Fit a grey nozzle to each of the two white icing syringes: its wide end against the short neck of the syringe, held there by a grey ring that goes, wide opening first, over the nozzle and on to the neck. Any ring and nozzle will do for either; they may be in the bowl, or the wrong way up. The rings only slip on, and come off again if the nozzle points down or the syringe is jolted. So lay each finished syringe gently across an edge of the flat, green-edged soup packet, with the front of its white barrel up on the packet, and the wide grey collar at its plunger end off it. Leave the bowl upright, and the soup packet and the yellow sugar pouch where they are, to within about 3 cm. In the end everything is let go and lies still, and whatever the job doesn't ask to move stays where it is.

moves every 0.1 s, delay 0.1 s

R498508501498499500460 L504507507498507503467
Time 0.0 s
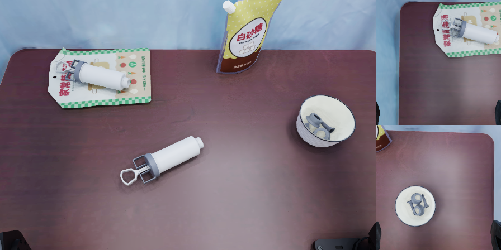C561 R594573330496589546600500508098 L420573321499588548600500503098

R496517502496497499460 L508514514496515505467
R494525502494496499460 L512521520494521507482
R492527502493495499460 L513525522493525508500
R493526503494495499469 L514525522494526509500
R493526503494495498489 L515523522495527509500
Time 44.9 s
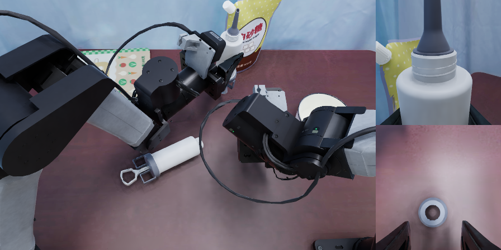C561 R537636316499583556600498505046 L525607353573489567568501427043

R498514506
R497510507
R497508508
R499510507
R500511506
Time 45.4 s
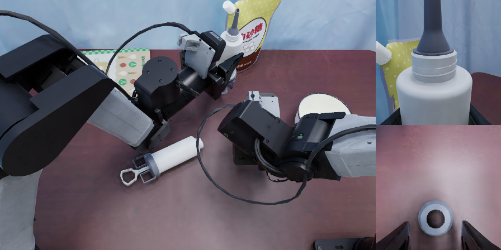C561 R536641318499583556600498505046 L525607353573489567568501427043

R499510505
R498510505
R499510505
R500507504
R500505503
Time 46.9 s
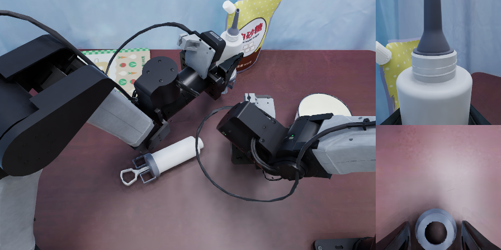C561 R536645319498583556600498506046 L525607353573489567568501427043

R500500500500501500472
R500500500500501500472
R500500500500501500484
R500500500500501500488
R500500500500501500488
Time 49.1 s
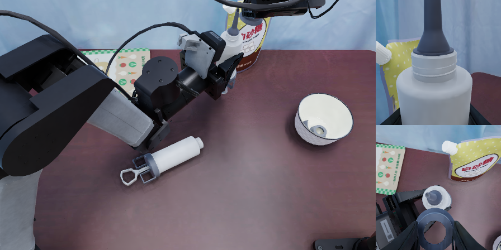C561 R525576348474583549595512530031 L525607353573489567568501427043

R494499501497491499490
R495498501498493500490
R494496504500495501490
R494495505500496502490
R494494506501496502490
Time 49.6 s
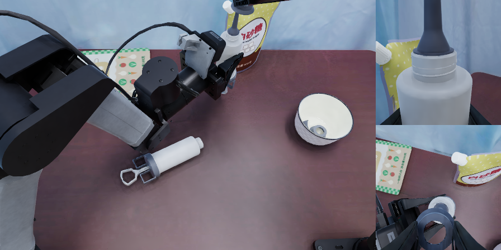C561 R523577349473585545593511535031 L525607353573489567568501427043

R495494506501496502490
R496494504501497501490
R497495501501497501490
R498495499501497501490
R498495499501497501490
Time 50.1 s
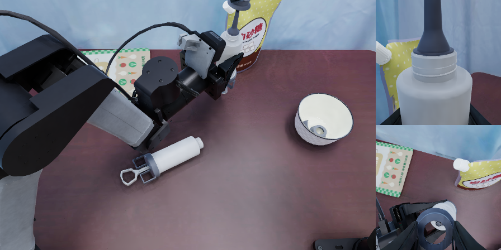C561 R522577351472585544593511536031 L525607353573489567568501427043

R498495499501497501490
R498495499501497501490
R498495499
R499496500
R499497500
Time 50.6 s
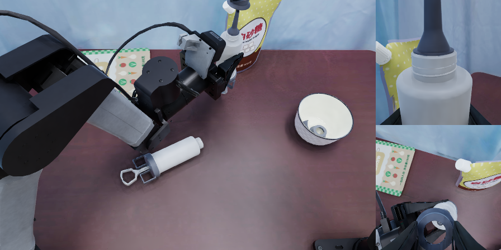C561 R522576351471585544592511538031 L525607353573489567568501427043

R500498500
hold
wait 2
R501506500
R502513500
R502519500
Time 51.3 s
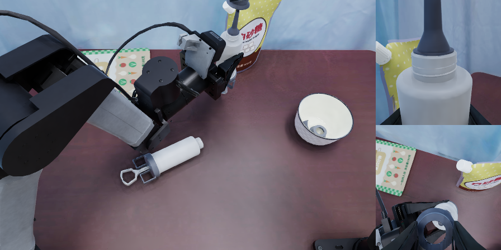C561 R522579351472586542592511538031 L525607353573489567568501427043

R501514501502501502490
R499507503504500504490
R498503504505500504490
R498501503505500504490
R498500503505500504490
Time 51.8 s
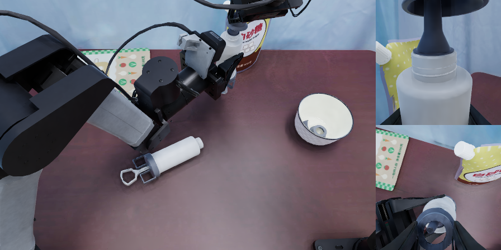C561 R523588351473587541592511538031 L525607353573489567568501427043

R498499503505500503490
R499499503504500503490
R499499503504500503490
R500500502504500503490
R500498501504500502490
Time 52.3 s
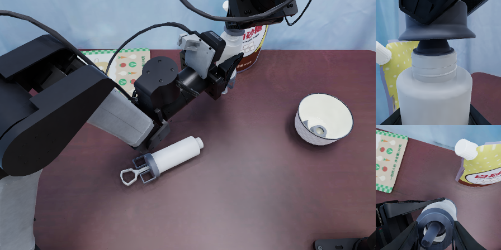C561 R523591351472587541592511538031 L525607353573489567568501427043

R500494501504500502490
R500492500503500502490
R500493500503500502490
R500493499503500502490
R500493499503500502490
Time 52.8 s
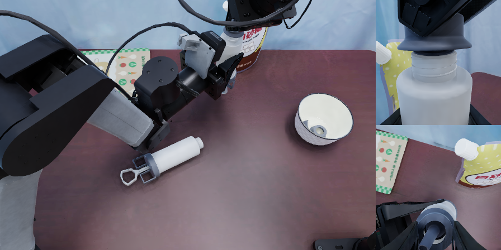C561 R523591352472586542592512538031 L525607353573489567568501427043

R501494499
R500496500
hold
hold
hold
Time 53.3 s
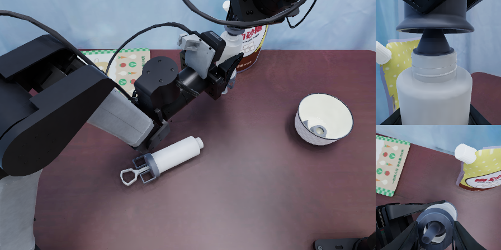C561 R523589351470584545592512538031 L525607353573489567568501427043

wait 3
R500503500
R500505501
R500507501
R500507501
R500504502
hold
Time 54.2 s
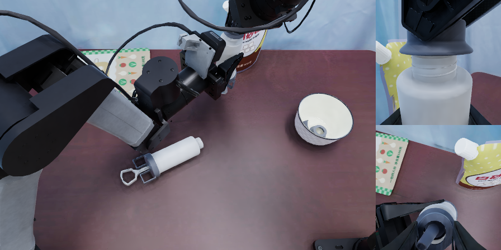C561 R523593352471585544592512538031 L525607353573489567568501426043

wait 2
R498498499
R496496497
R494495495
R495495496
R496496496
R496498497
R497500497
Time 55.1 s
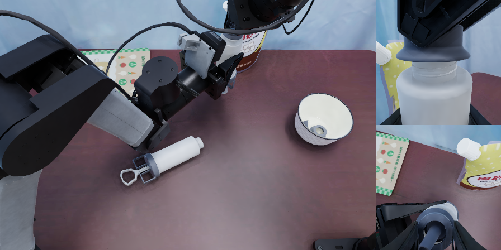C561 R522593351470585544591512539031 L525607353573489567568501426043

R499502499
R500503500
R501504500
R501504501
hold
hold
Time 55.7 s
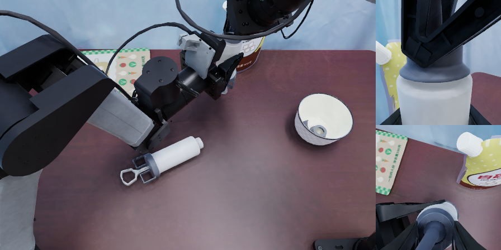C561 R522595351470585544591512539031 L525607353573489567568501427043

hold
hold
hold
R500499500500501500516
R500499500500501500516
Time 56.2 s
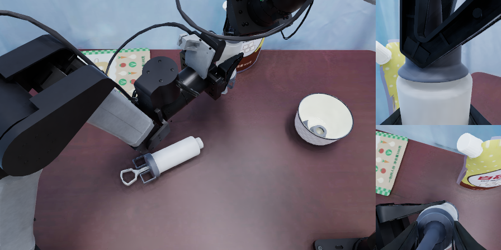C561 R522595352470585544591512539034 L525607353573489567568501427043

R500499499500500500513
hold
hold
hold
R508497487498503501500
R516495474496505501500
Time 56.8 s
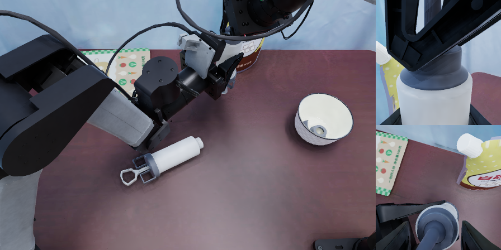C561 R522595351470585544592512538046 L525607353573489567568501427043

R518494470496506501500
R523500473492511501493 L495501503496498501490
R527512479488517501493 L490502506493497503490
R530524483484522500500 L479505509487493507490
R532528485483524500500 L470507511481491509490
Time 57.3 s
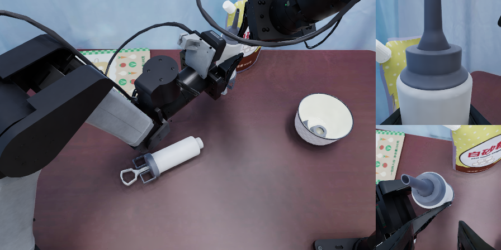C561 R530593342472586542595519524040 L524607353573493568568499427043

R532526487484526500500 L459513512477488511490
R532523488485526500500 L455521511474486513490
R531521488485526500500 L452534505471486514490
R532521488485527500500 L451541500469486515490
R531522487486527499500 L449544495469486515490
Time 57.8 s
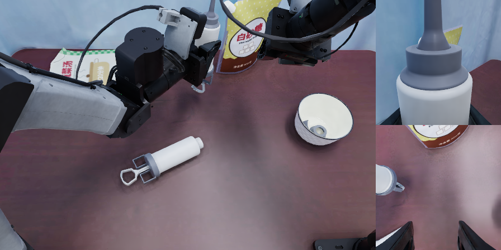C561 R541601339482592534597522491040 L510606357562516577578492439043

R531521486486526499500 L447543492470486515490
R523516489489519499500 L460536491477489512490
R523515490489519498500 L459536489477489511490
R524516489489520498500 L457536487476489512490
R521515489490517498500 L462530489480490510490
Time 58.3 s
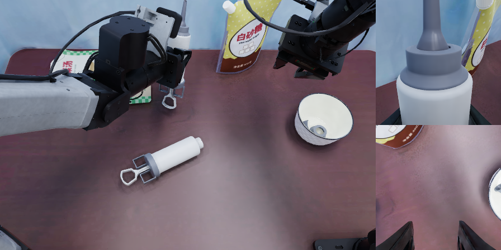C561 R549605337488596527590522463040 L495615355548543576587488452043

R523517488489519497500 L458526488480489510490
R524517488488520498500 L458524487479488510490
R521515489489517497500 L464519489482490508490
R523517488488519497500 L461516490482488508490
R524519487487520497500 L458516489480488509490
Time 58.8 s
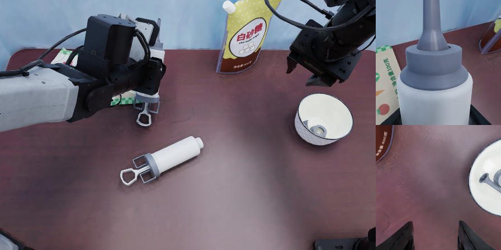C561 R556608336492597522580519443040 L482622352534563570593488465043

R521519488488517497500 L465512491484490507490
R523521487487518497500 L462512490482489508490
R523522486485520497500 L460515488479488508490
R527524484483524497500 L454517489476486509490
R528526483482526497500 L449521489474484510490
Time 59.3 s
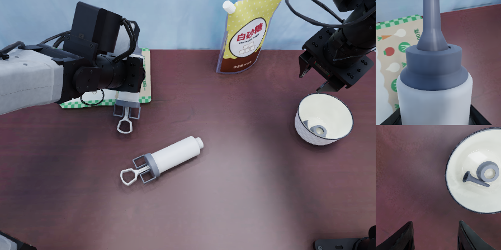C561 R565613335497599514560513421040 L468624352519578560598490482043

R528526480482526497500 L449528484470485510490
R527526479482526497500 L450532478468485510490
R519520482485519497500 L463526477474489508490
R516522482485517498500 L468522475476490507490
R514523481486515498500 L471520475478492506490
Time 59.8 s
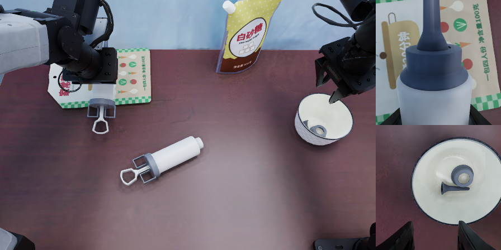C561 R572617333500600506539505408040 L455630351506590542600494498043

R516525480485516498500 L470518478479491506490
R512520483487512498500 L475516480482493505490
R507519487490508498500 L482516480485495504490
R504519488491504498500 L487516482488496503490
R504521488491503498500 L488516484489496503490
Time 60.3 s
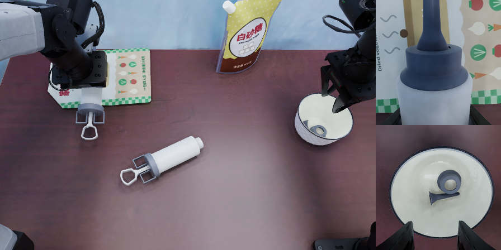C561 R576623330500600499526499403040 L449633348502595531600497504043

R504519490492503498500 L488517485489496503490
R504519490493502498500 L489518484489497503490
R504518490493502498500 L489517484489497503490
R505518490493502499500 L489516484490497503490
R505515491493502499500 L489516484490497503490
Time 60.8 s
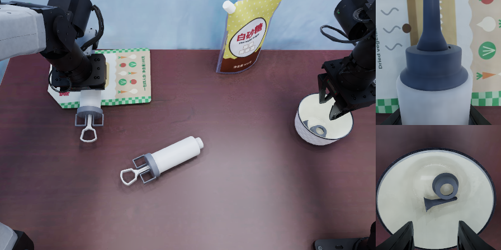C561 R576627329501600498524498403040 L448635348501596529600497506043

R504513492493502499500 L490514485490497503490
R503511491493501498500 L490513485491497503490
R502510491493501498500 L491512485491497503490
R503510490492501498500 L491511485491497503490
R502509489492500498500 L491511485491498503490
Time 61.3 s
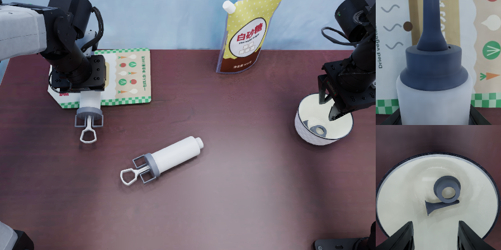C561 R577628329500600497523497403040 L447637347500596527600498507043

R502508490493500498500 L492510486492498502490
R502504491495500499500 L495506489494499502490
R502501492496500499500 L497502493497499501490
R502500495 L499501496
R501500497
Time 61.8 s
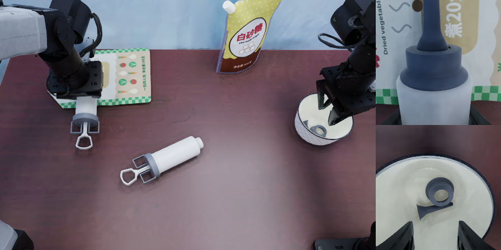C561 R577630327501600492523492403040 L445639344498598521600501509043

hold
hold
hold
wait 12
L501502501500500500508
L501506501
